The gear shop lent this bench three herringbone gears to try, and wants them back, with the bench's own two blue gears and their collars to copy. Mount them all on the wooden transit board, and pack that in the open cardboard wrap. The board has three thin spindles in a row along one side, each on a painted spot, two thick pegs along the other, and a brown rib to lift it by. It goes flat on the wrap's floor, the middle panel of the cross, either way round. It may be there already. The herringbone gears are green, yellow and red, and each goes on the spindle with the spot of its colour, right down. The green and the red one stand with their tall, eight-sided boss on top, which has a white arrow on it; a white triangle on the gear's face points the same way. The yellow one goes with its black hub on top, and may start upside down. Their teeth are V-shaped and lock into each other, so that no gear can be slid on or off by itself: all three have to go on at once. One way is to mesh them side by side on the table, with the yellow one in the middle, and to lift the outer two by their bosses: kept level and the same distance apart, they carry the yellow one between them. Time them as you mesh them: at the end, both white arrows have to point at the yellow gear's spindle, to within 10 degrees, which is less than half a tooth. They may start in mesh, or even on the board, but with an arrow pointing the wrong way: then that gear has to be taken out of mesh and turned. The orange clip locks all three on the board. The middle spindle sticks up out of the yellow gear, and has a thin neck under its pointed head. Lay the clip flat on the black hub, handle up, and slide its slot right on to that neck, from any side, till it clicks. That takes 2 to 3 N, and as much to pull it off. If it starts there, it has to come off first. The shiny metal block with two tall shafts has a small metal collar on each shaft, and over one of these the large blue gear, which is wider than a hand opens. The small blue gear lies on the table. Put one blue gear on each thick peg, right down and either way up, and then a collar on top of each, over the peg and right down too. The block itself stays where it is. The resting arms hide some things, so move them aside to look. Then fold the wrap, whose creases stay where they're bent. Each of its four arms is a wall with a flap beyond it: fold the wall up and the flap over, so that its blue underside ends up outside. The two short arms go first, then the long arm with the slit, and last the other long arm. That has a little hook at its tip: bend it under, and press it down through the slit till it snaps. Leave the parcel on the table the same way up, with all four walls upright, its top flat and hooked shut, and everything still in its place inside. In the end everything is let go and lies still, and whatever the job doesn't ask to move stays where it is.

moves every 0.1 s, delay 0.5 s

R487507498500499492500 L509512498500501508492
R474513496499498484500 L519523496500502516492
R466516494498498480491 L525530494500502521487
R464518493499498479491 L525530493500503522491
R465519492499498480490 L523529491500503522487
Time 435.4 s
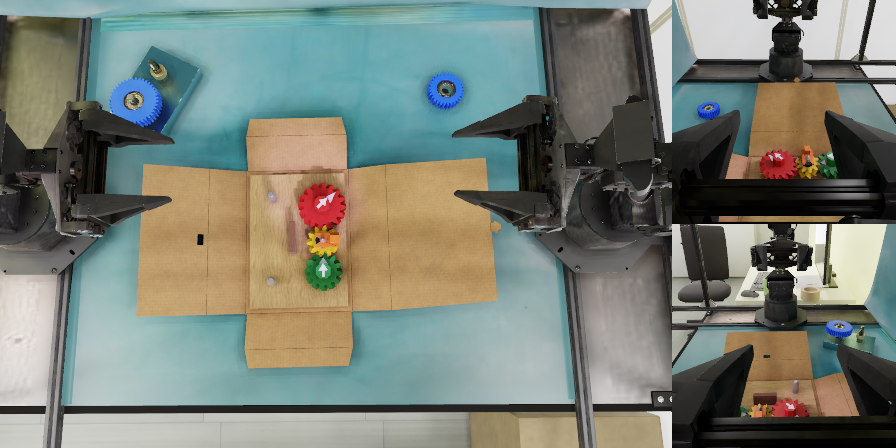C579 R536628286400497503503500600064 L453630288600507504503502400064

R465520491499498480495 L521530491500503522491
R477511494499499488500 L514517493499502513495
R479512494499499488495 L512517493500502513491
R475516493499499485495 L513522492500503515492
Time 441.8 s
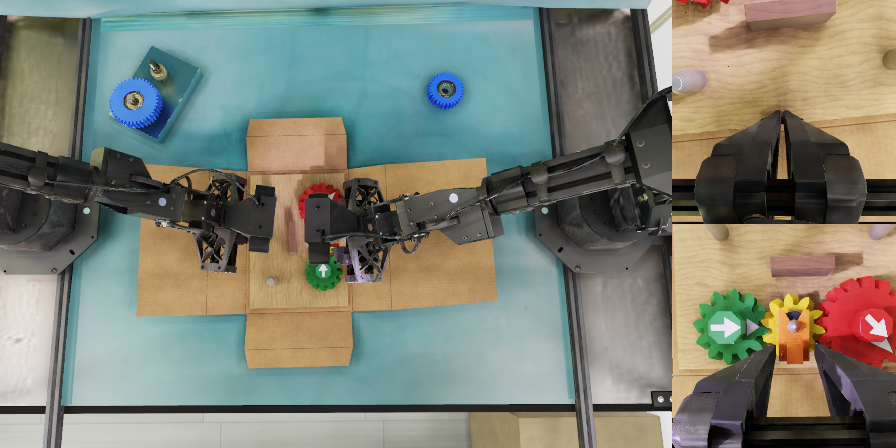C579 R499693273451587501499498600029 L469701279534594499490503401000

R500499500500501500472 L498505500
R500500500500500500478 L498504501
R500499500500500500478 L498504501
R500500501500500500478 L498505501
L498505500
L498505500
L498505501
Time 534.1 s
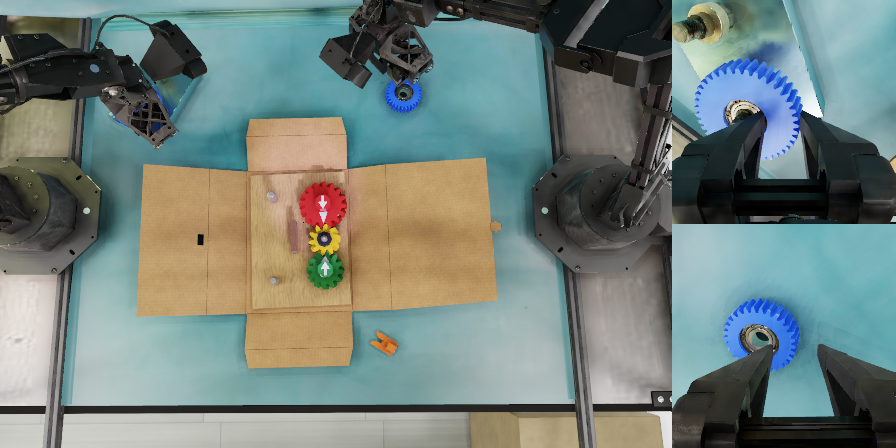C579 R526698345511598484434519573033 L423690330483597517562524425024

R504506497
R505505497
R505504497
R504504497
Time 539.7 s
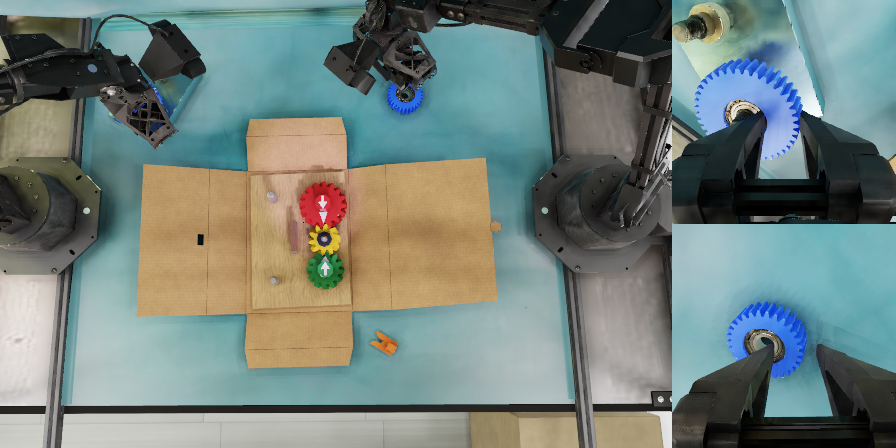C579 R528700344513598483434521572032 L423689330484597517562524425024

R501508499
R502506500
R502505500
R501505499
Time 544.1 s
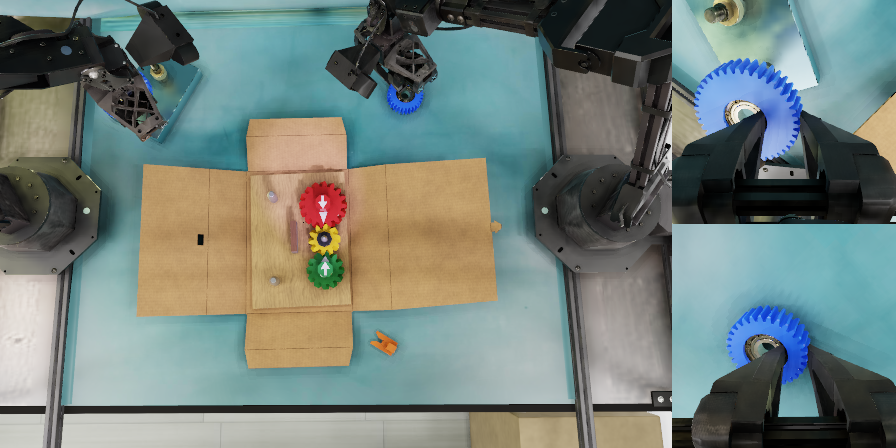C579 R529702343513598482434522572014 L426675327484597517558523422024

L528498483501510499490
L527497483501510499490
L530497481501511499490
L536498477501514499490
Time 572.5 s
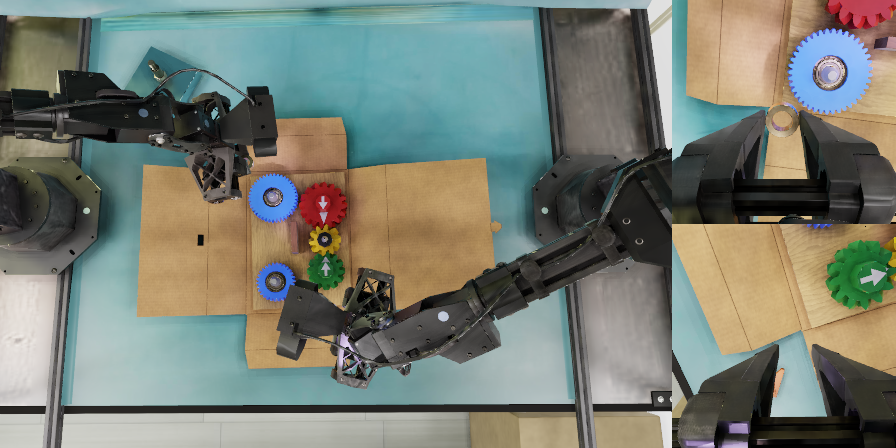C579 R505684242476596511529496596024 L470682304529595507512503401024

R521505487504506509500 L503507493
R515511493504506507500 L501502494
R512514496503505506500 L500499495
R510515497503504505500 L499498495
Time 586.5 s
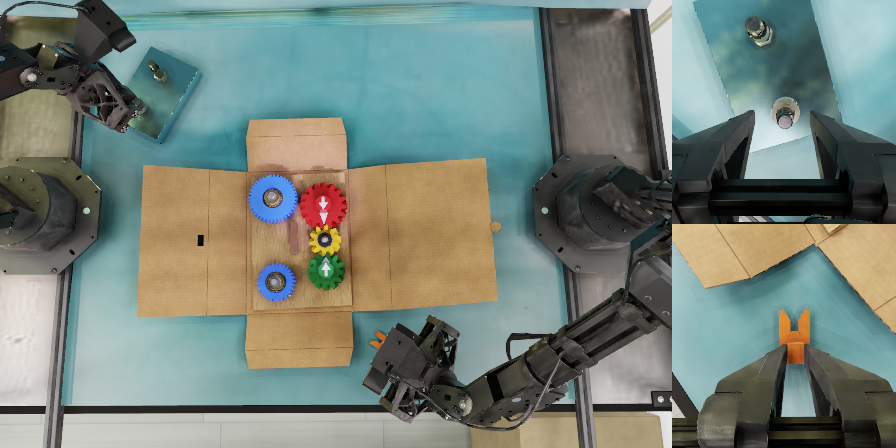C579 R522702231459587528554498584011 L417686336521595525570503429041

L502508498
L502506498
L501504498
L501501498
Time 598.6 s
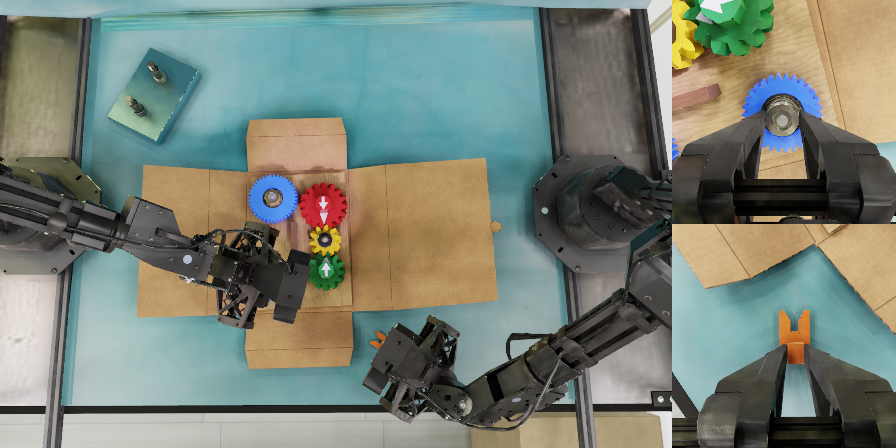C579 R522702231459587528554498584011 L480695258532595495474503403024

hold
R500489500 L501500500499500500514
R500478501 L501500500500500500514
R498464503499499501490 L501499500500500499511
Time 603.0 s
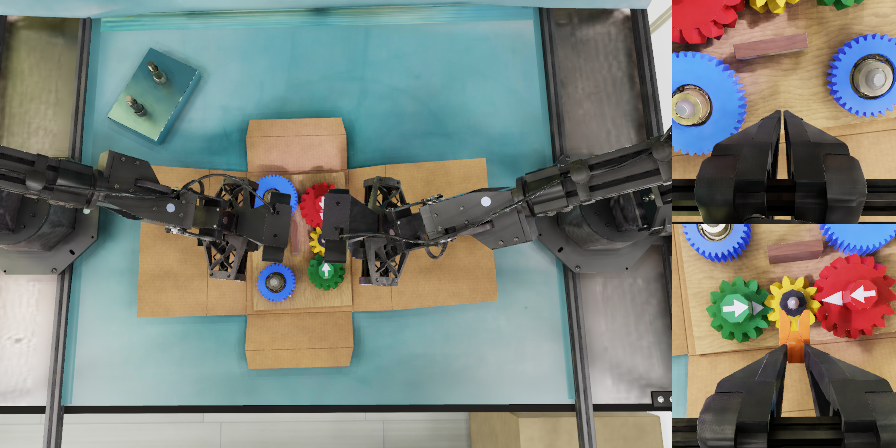C579 R505685273452588505507498600011 L475694276533595499488503401000

R500509500 L500510500
R500510500500501500490 L500507499
R500507500 L498505499
R500503499 L496506500
R499501499 L495505500
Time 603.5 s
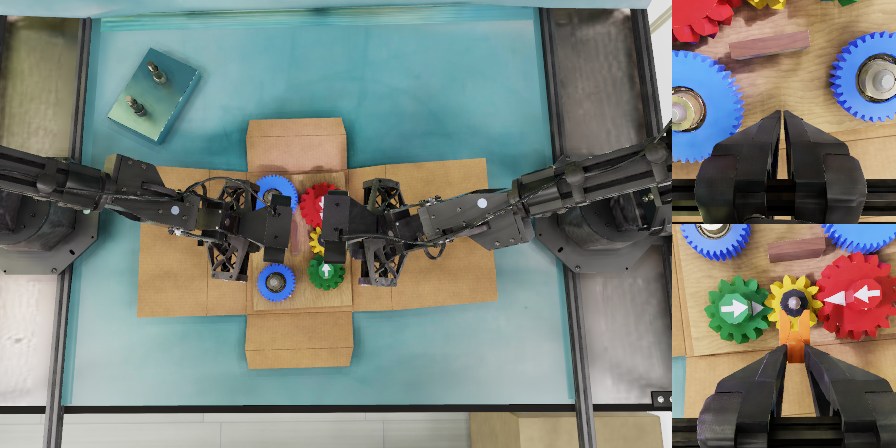C579 R505688273452588504506499600011 L475698276533594499488503401000

L494506500
R498501499 L495505500
R497500499 L494506500
R497500500 L495506499
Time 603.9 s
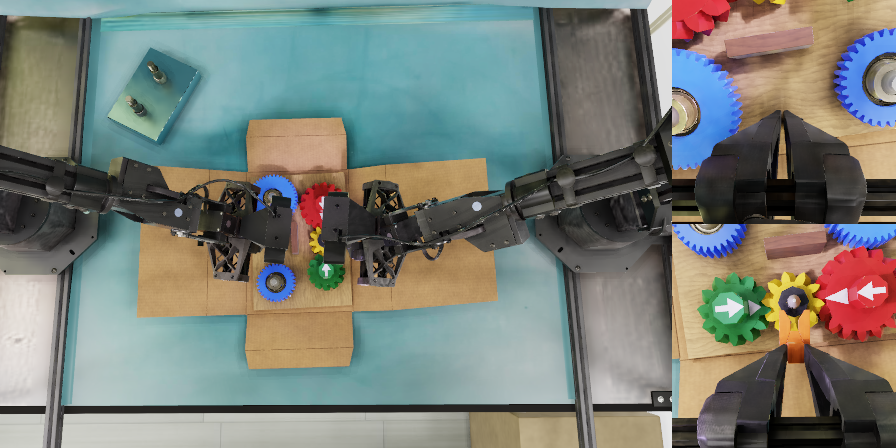C579 R505690273452588505507499600011 L475701276534594499488503401000

R496499499 L495505500
R496499499 L495505500
R495499499 L495505500
R495499499 L495505500
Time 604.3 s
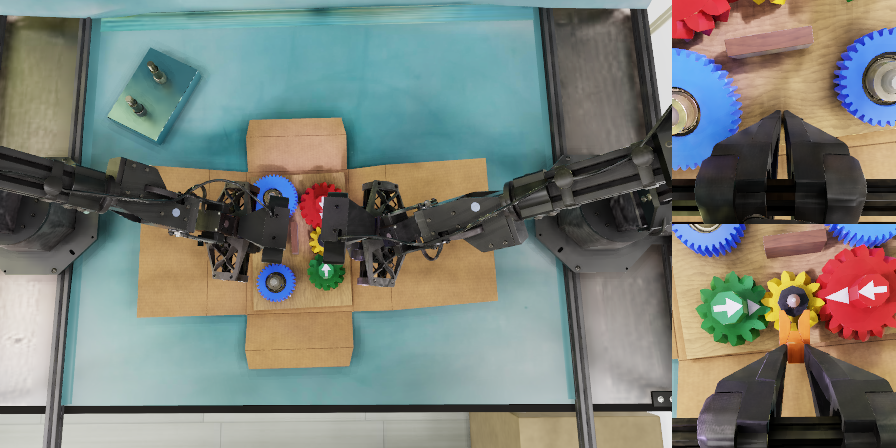C579 R505691273452588505507498600011 L475701276535594499488503401000

R495499499 L495506500
R495499500 L494506500
R496500500 L494506500
R497500500 L496505500
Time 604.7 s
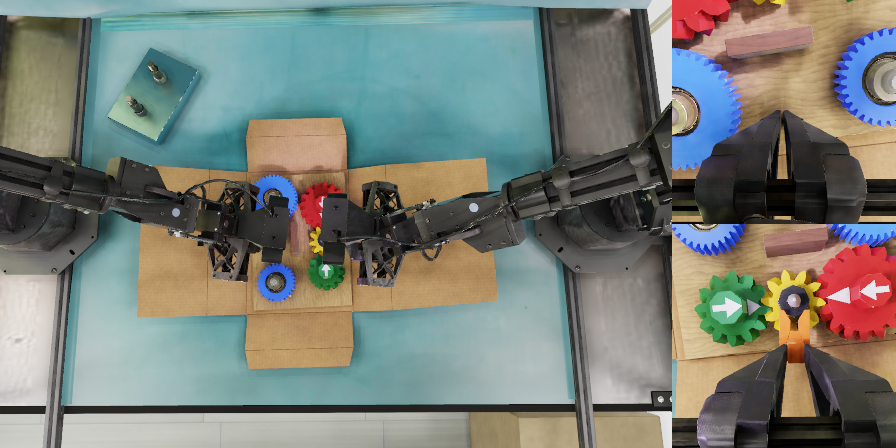C579 R505692273453588505507498600011 L475701276535594499488503401000

R497499500 L495505500
R497499500 L495506500
R498499500 L495506500
L495506500
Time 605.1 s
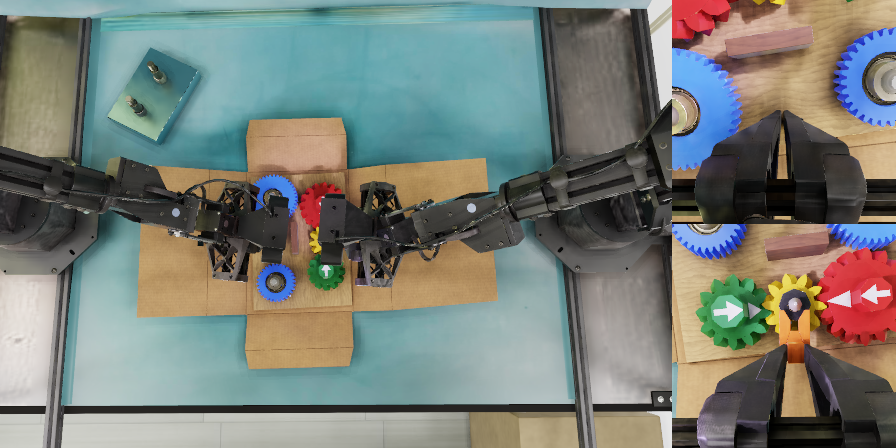C579 R504692273452588505507498600011 L475701276535594499488503401000

R498498500 L494506500
L494506500
L495506500
L495505500
L495505500
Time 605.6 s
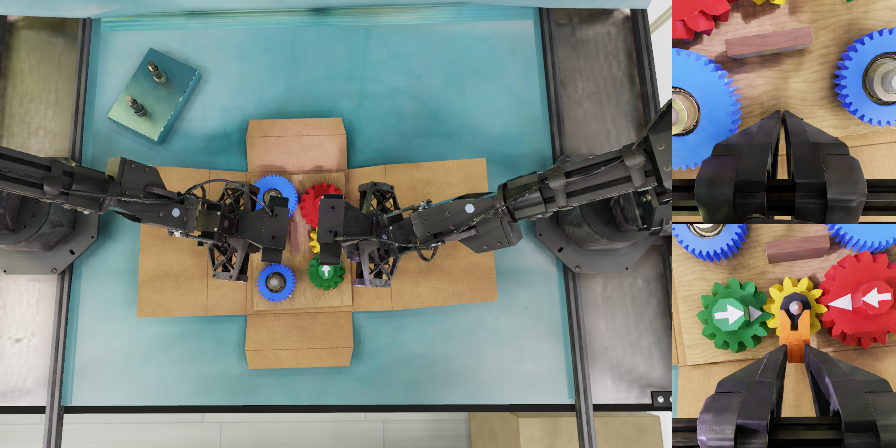C579 R504692273452588505507498600011 L475701276535594499488503401000

R499499500500499500490 L494506500
R498501500500498500490 L495506500
R498503500 L495506500
R497504501 L495505499
R499504499 L495506500
R500504500 L494506500
R500504500 L494506500
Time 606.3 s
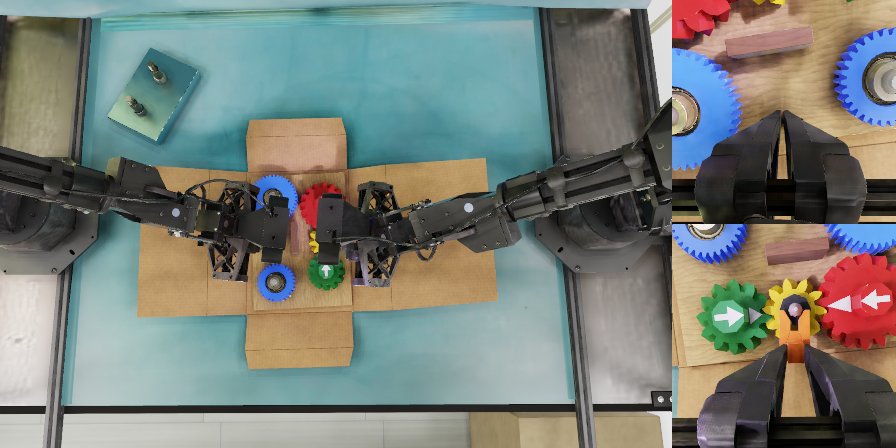C579 R503692273452588505507499600011 L475701276535594499488503401000

R500504500 L495506500
R500503500 L495506499
R500503500 L495506500
R499503500 L494506500
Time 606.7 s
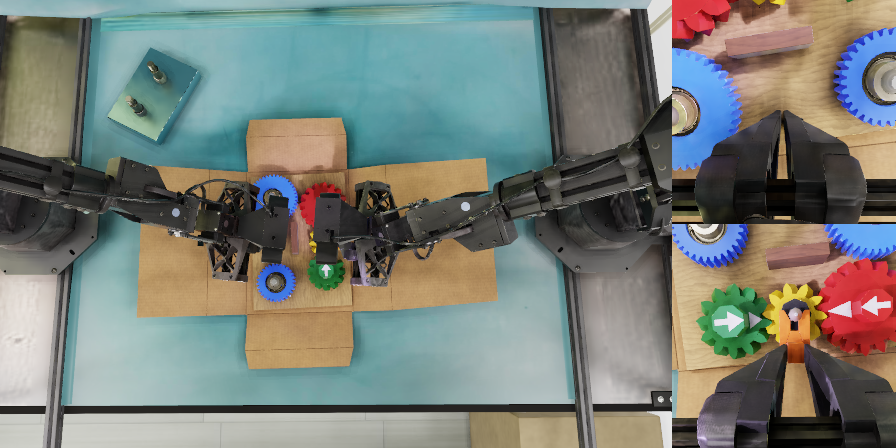C579 R502692273452587504506499600011 L475701276535594499488503401000

R499503500 L494506500
R499502499 L495505500
R500503500 L495506500
R499502499 L495506500
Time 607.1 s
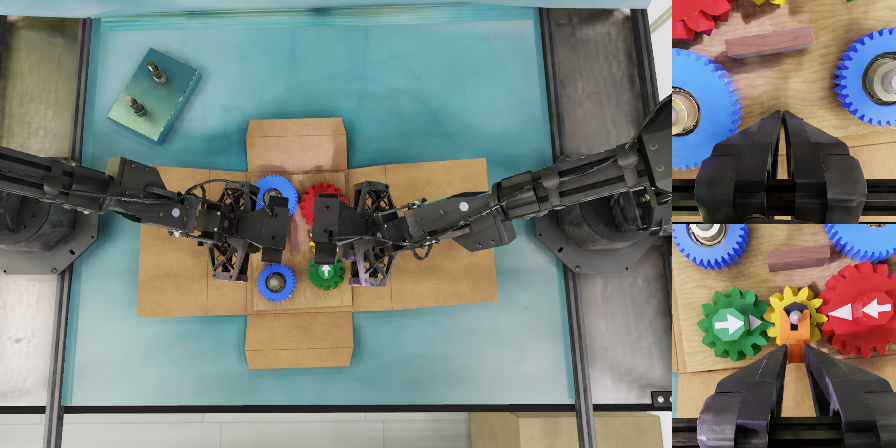C579 R502692273452587504506499600011 L475701276535594499488503401000

R499502499 L495506500
R499502499 L494506500
R499502500 L494506500
R498501500 L495506500
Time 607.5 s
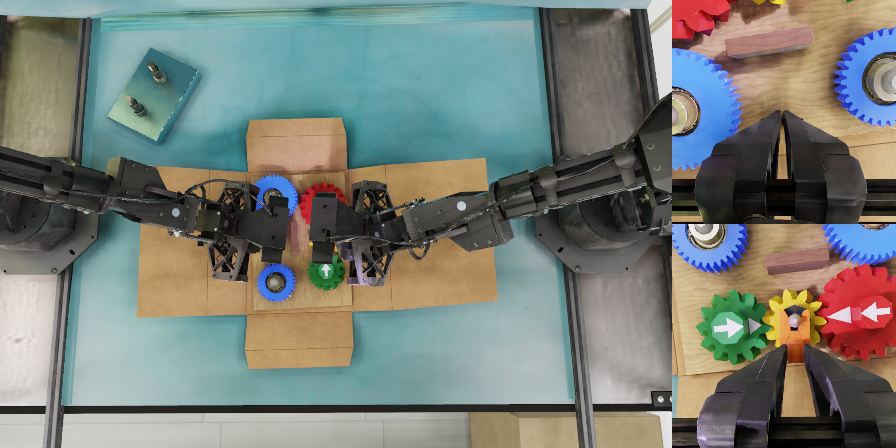C579 R501692273452587504506499600011 L475701276535594499488503401000

R498502500 L495505500
R497502500 L495505500
R497502501 L495506500
R497501501500499501490 L494506500
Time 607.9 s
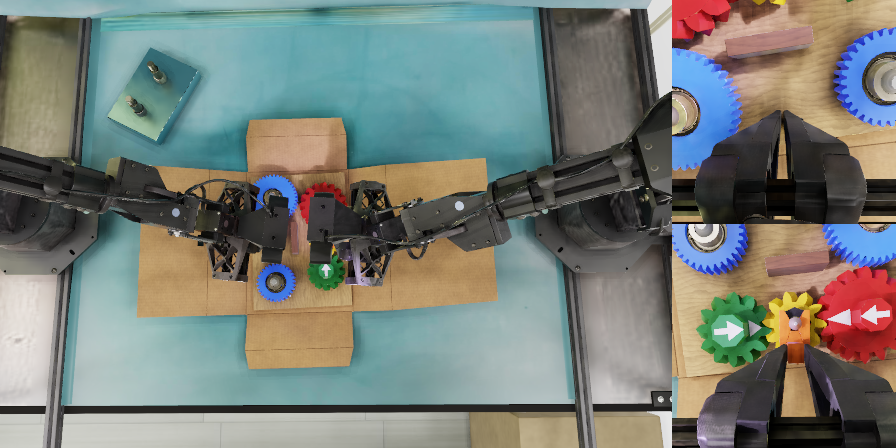C579 R500692273452588504506499600011 L475701276535594499488503401000

R496499501 L495506500
R500500500500500500490 L495505500
R500500500 L495505500
L495505500
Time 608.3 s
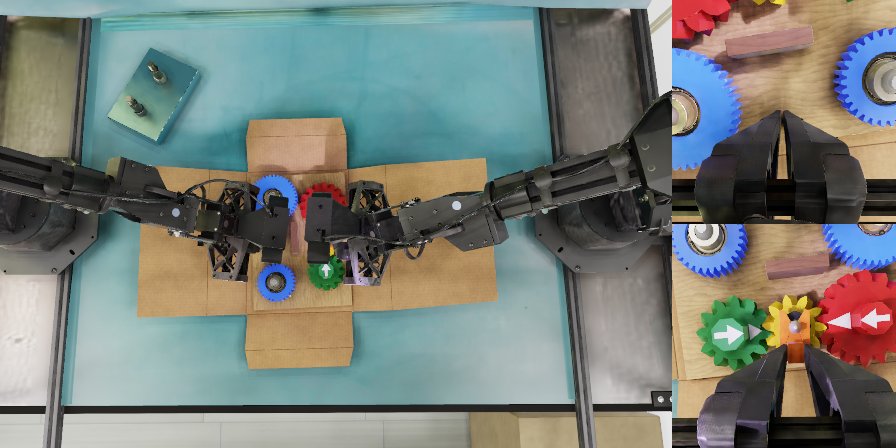C579 R500692273452588504506499600011 L475701276535594499488503401000

L494506501
R501501500500500500514 L496504500
R501501500500500500512 L496503500
R501501500500500500509 L497502500
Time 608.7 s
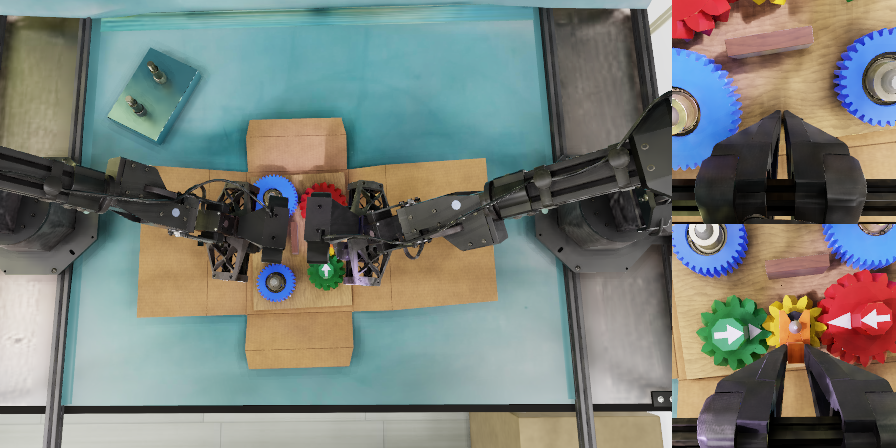C579 R500692273452588504506499600011 L475701276535594499488503401000

L498501500
L497496500
L498490500
R502496501 L499485499
R502490501 L503480499
R501484501 L505471497500500498514
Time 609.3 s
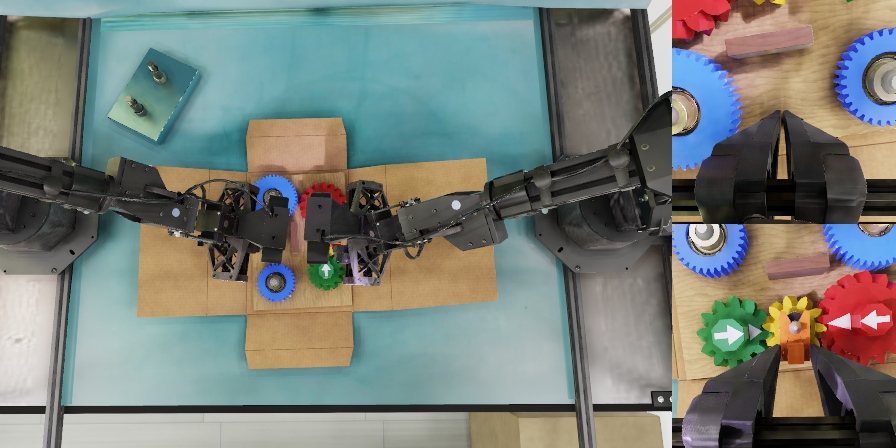C579 R500692273452588504506499600021 L475701276535594499488503401000

R499480500 L506463495500500497505
R495476503 L507463483503500495509
R494476507498499502500 L509466471505500492507
R493476509498499503500 L509471464507501491506
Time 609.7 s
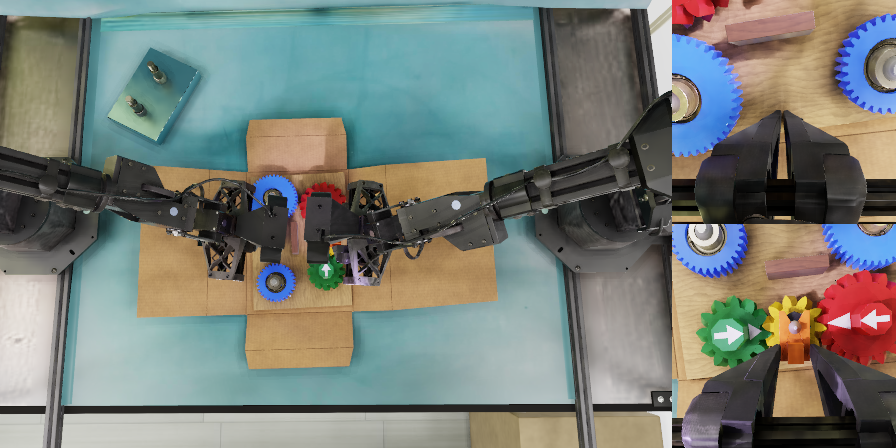C579 R500692273453588504506499600021 L472700276531595500488503401000

R488483520495500504512 L510479461508502490517
R482489529493499504512 L511485460509501489516
R479493537491500505506 L511490457510501489509
R484497527493502503500 L509493468508502492500
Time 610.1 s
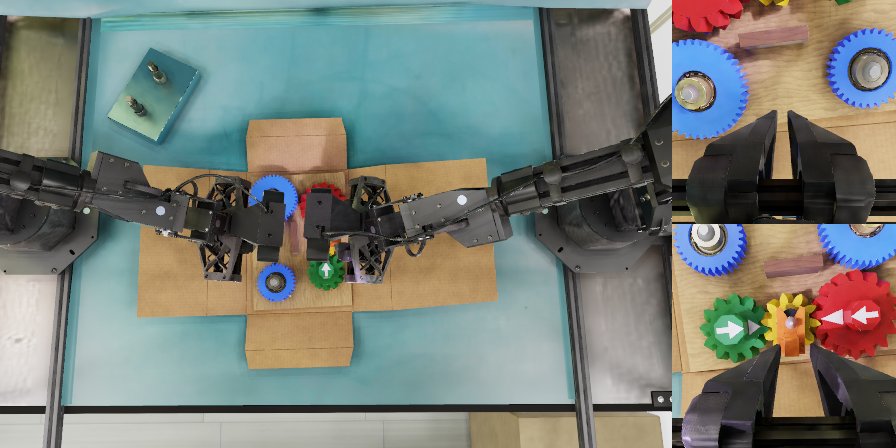C579 R501688274454589504506498600021 L473692276532595501491504400006

R484498526492502503510 L509493468508502492516
R482498526492499503510 L510494467508500491516
R480498534491500504506 L509493459509501490509
R484498529493501503500 L507493466507502492500
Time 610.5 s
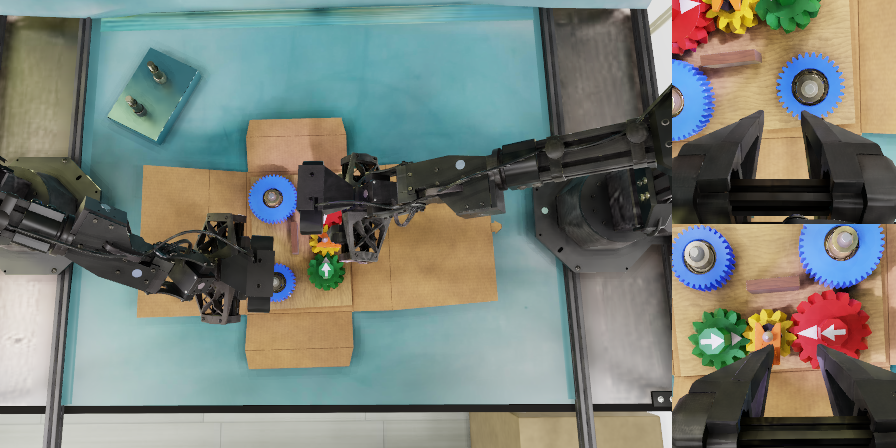C579 R498684279452588499503503600032 L475685263541591510494514401027

R484498528492501503510 L508492466507501492516
R482498528491499504510 L509493466508499491516
R480498533491499504505 L509493460509499490508
R485497528493500503500 L506492466507501491500
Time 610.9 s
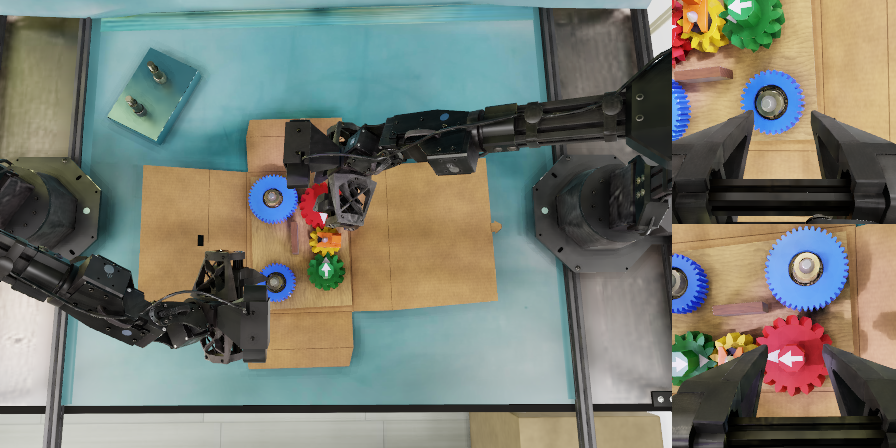C579 R491684292449586490502513599042 L477684251550584520497525403043

R484495526493500503510 L505495477504501493505
R483495524493498504510 L505499485502500495505
R484496523493498504505 L505501489502499496500
R487495523494499503500 L504500489501500496500
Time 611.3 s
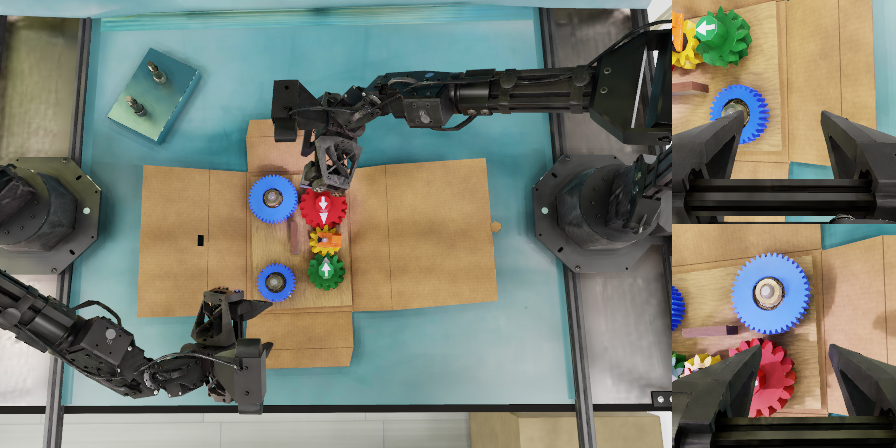C579 R486685302447583482502522598051 L479684239556578528500534406058

R489494517495499503500 L503498489501500496500
R491493509497499503500 L503495490500500496500
R493497505498499502500 L503493493500500497500
R493499504498499502500 L503492494500500497500
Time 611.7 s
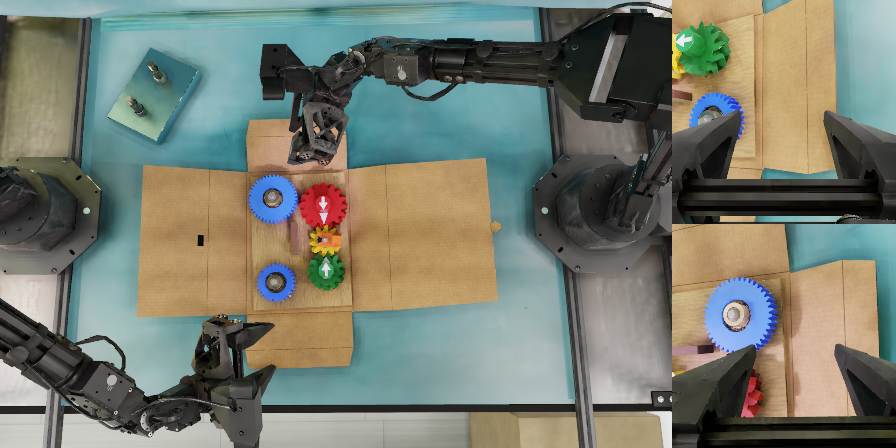C579 R481685312445580476501530596060 L480685232560573532502539408063

R494500505498499502500 L503491495499501497500
R494499505498499503500 L503492496499500497500
R495499505498499503500 L502492495
R495499505 L502493495
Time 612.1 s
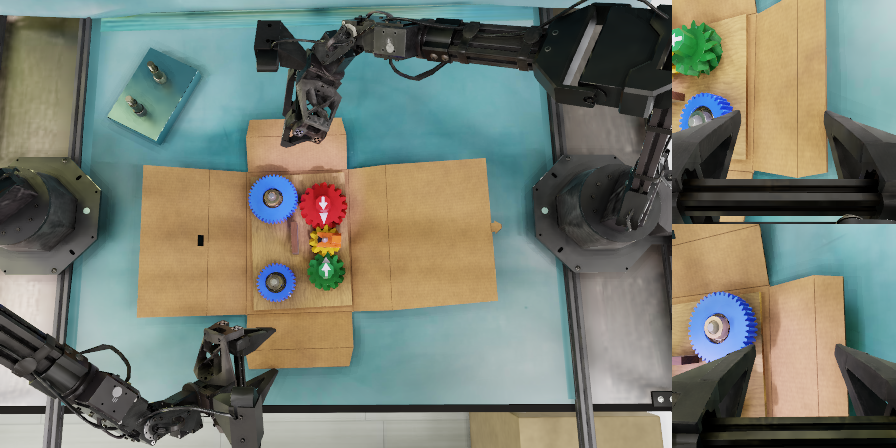C579 R478686318444578472501534594060 L480687231561572534502541409063

R495498504 L501494496
R496496502 L501495498
R496494500 L501496500
R497493499 L501497500
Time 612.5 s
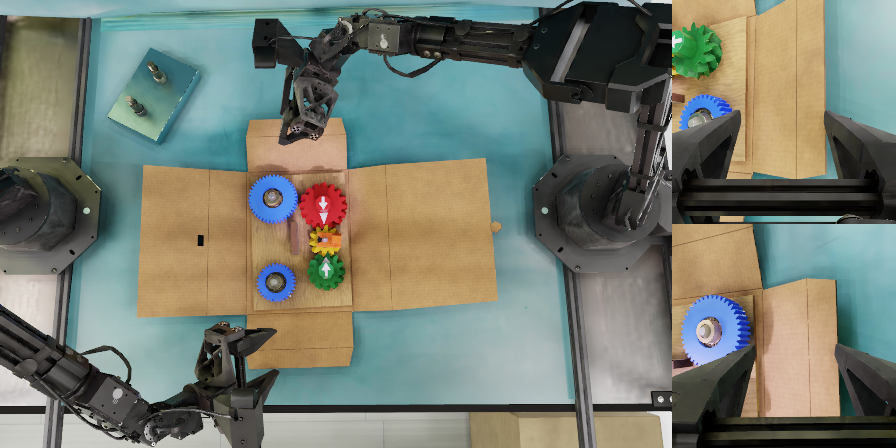C579 R477688320444577470500536593060 L481687230561572534503541409063

R497492499 L500498500
R497492499 L501497499
R497492499
R497493500
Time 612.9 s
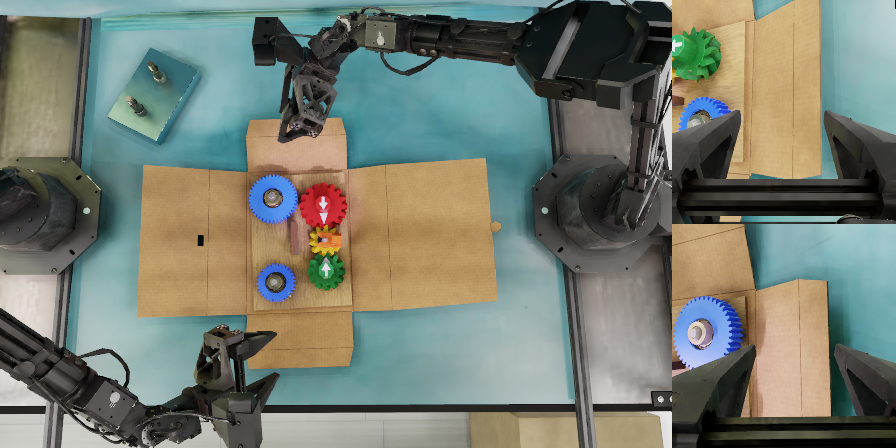C579 R477690321444577469500537593060 L481686229562571534503541409063

R498495500
R499496500
R499497500
R500497500
R500497500
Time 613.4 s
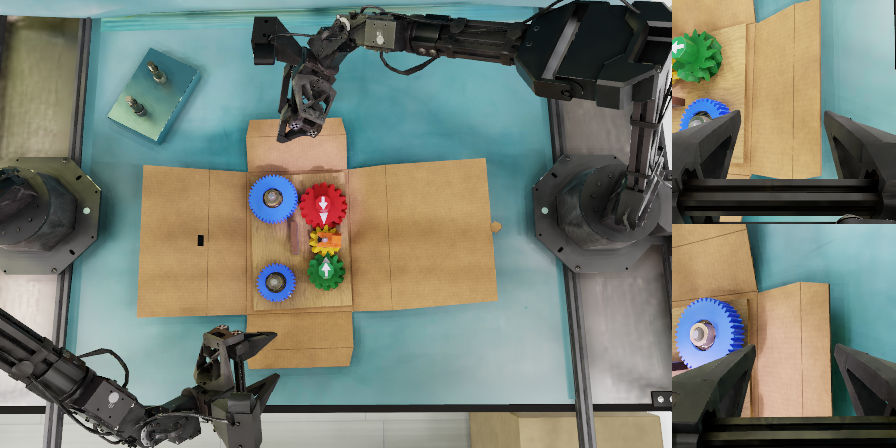C579 R476689321443576469499537593060 L481685229563570533503540409063

R500498500
R500498500
R499497500
R500498500
R500498501
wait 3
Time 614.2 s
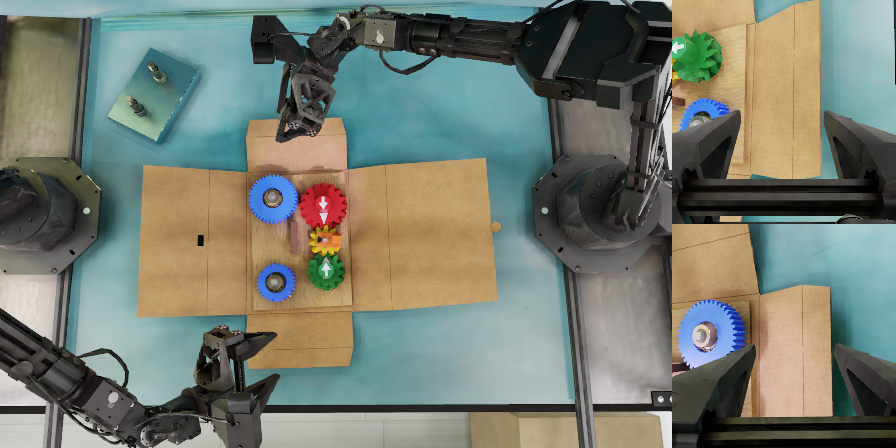C579 R476689321443576469499537593060 L481685229563570533503540408063

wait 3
R499506499 L500506501
R499513500 L499513500
R499518499 L499519500
R500525498 L497525501
R502530497 L496528502502501502500
R503532496498500497500 L495529503502501502500
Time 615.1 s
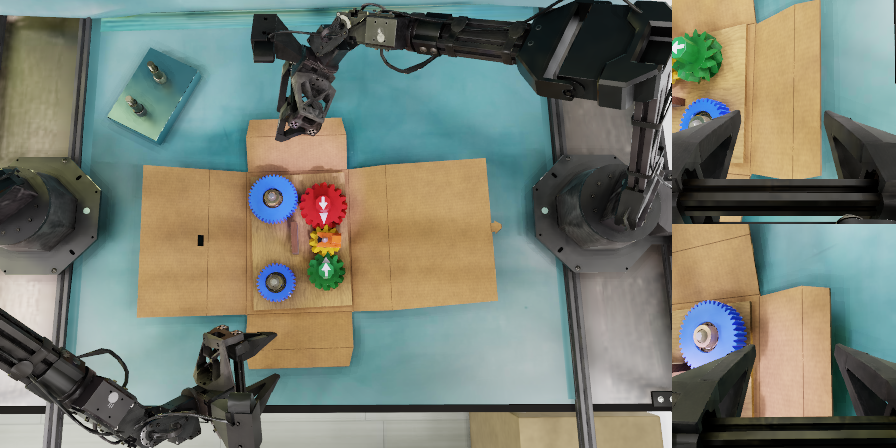C579 R476688321443576469499537593060 L481685229563570533504540408063

R503525487498500497500 L495523510503500502500
R503519479497499497500 L496516518503499502500
R502512474498498498500 L497510523502498502500
R501507468498497498500 L498506527502497502500
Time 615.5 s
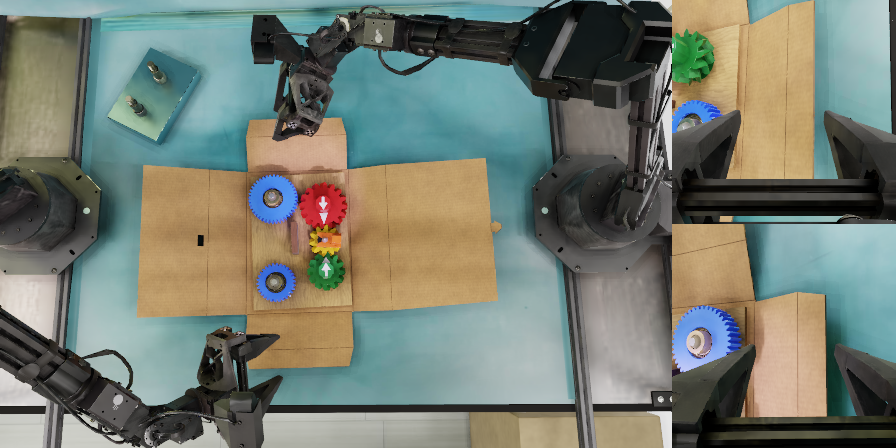C579 R474690322441575470498536593060 L482688228564570532504538408063

R502502471499497498500 L499500525501498501500
R502498473 L498497523
R503497473 L498497525501498502500
R503496472 L499496525501497502500
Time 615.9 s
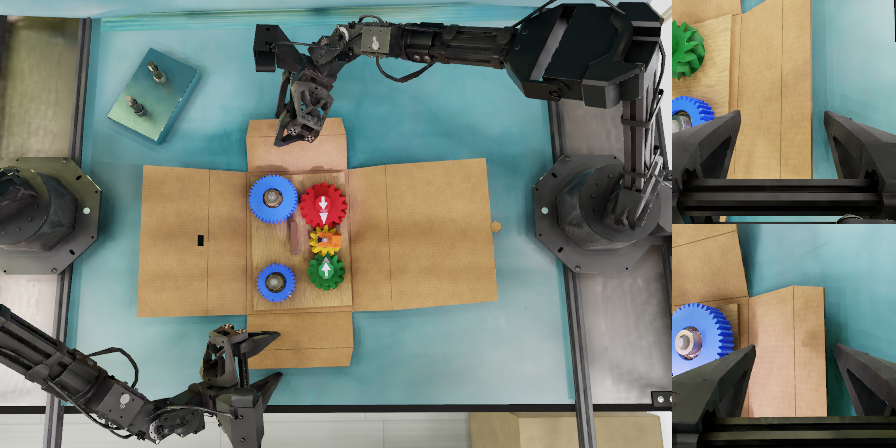C579 R475694320441574469499537593060 L481693230564570532503540408063

R502495474 L498495524501498501500
R502495475 L497495522
R503496476 L498496522
R503497475 L498496522
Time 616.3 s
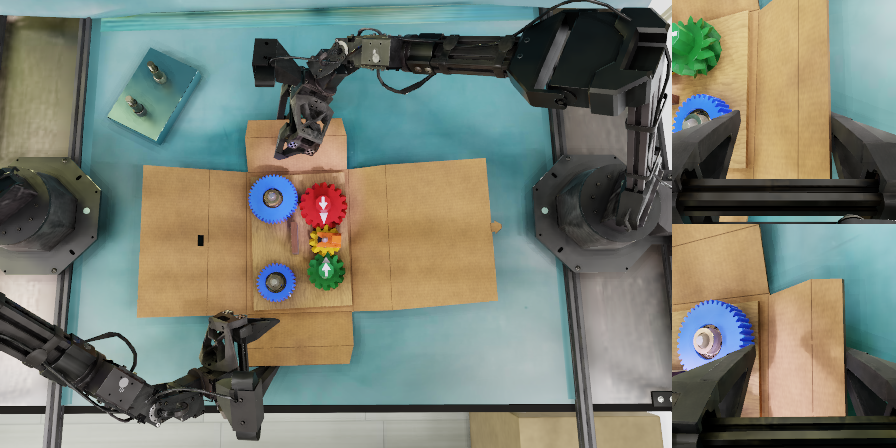C579 R475694315441574469498538593061 L481692234564570532503540408063

R503497475 L497497523502498502500
R503498474 L497498524502498502500
R504500474 L497500524
R503500474 L497501524
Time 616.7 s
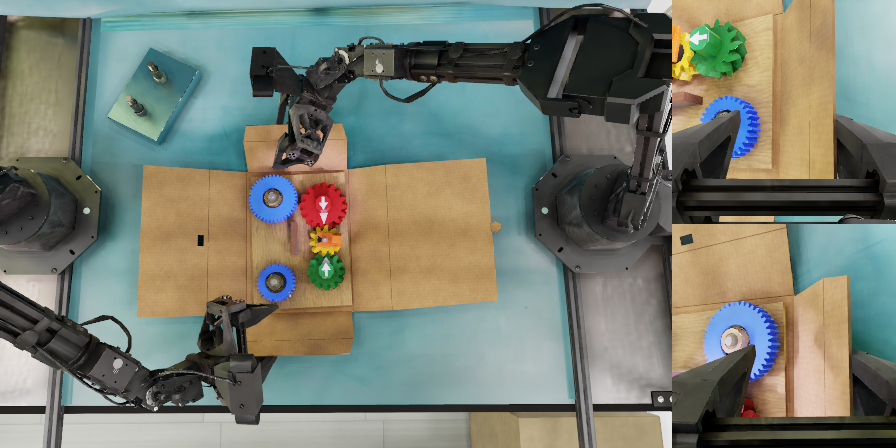C579 R475690309441574468498538593061 L481688240564570533504539408063

R503502474 L497503525
R504504474 L497505523
R503504477 L497506521
R504507482 L497506515
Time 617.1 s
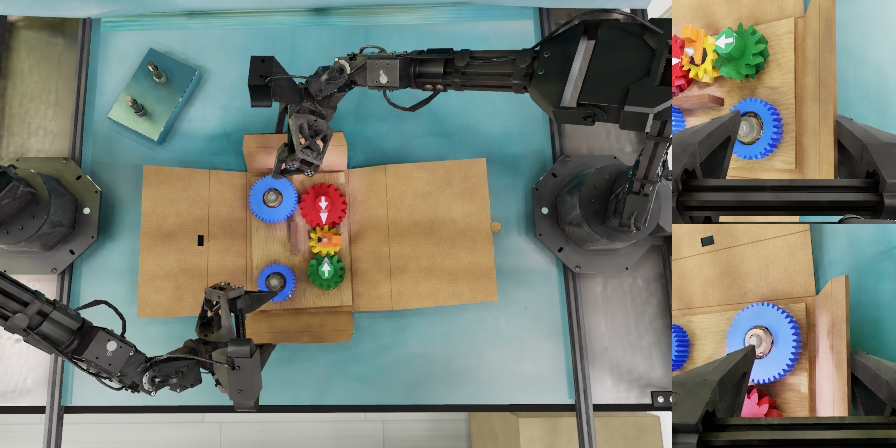C579 R475687304441574468498538593061 L481684245563570533504540408063

R503506487 L497507511
R504507490499499498500 L497507508
R504507492 L497507507501500502500
R504507494499500498500 L496507506
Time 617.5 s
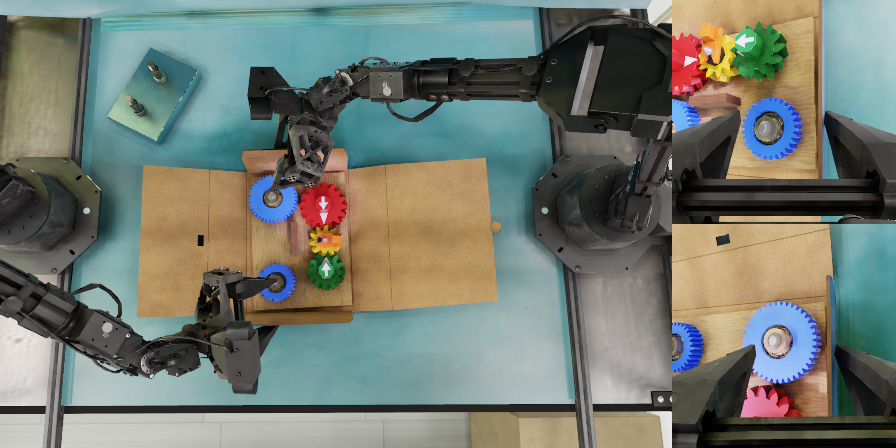C579 R475686300441575468498537593061 L481683250563570533504539408063

R504506496 L497507505
R504506496 L496507504502501502500
R504507499500500498500 L496507503
R504507498 L496507503
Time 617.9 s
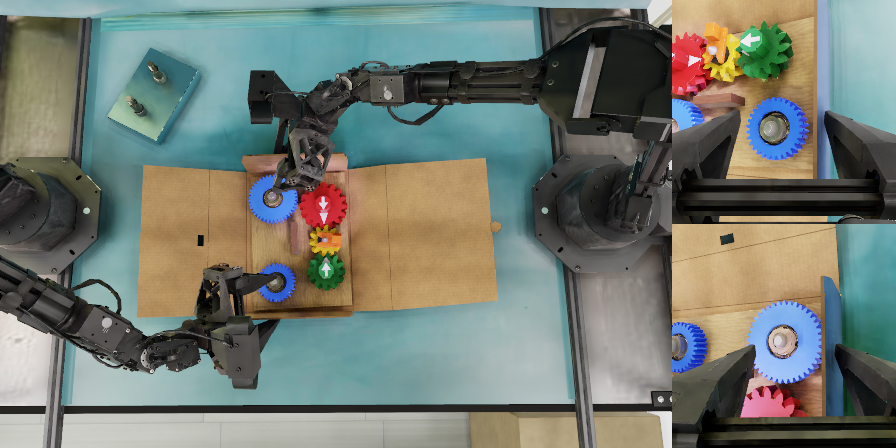C579 R475686299441574468498537593061 L481683251563570533504539408063

R504507497 L496507503
R504506497 L496507504
R504506497 L496507504
R504506497 L496506504
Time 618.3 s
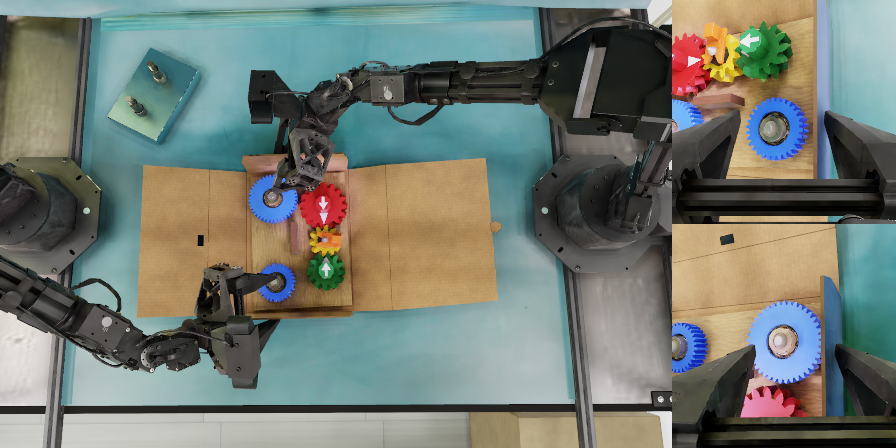C579 R475686299441574469498538593061 L481683251564570532504539408063

R504507497 L496506503
R502505497 L498505502
R502504498 L498504501
R501503498 L499504501
R501503498 L499503501
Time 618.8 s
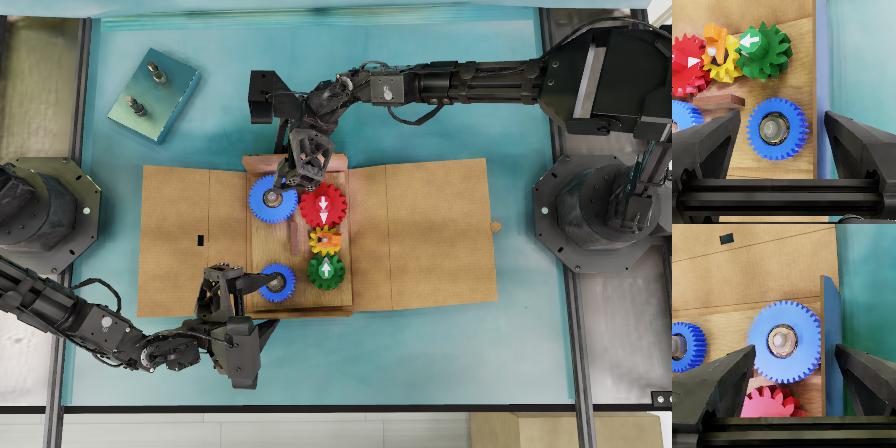C579 R475686299441575469498537593061 L481683251564570533503540408063

R500502499 L499503501
R500502499
R500501498
R500501498
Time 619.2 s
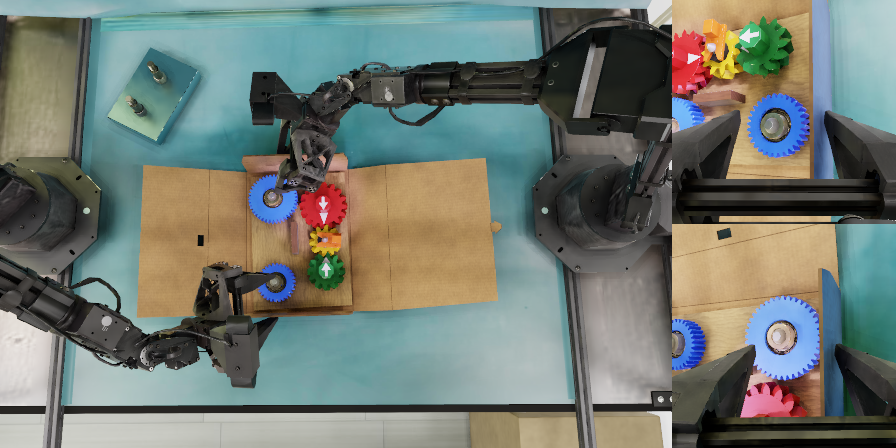C579 R476687299442575469499538593061 L480684251563570533503540408063

hold
hold
hold
hold
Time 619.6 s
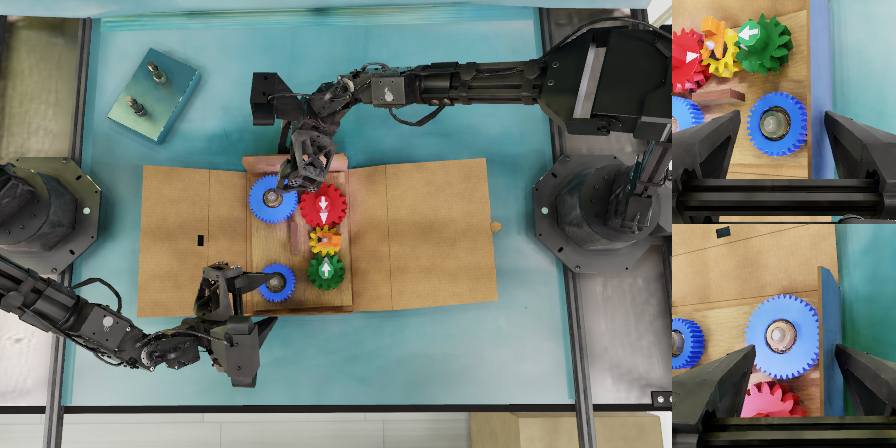C579 R476687299442575469499538593061 L480685251563571533502541409063

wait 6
R499495500
R498491500
R497485501
R495480501
R494477502
R493473502501500503500
R493476499501500504500 L500500501
R494481495501500504500
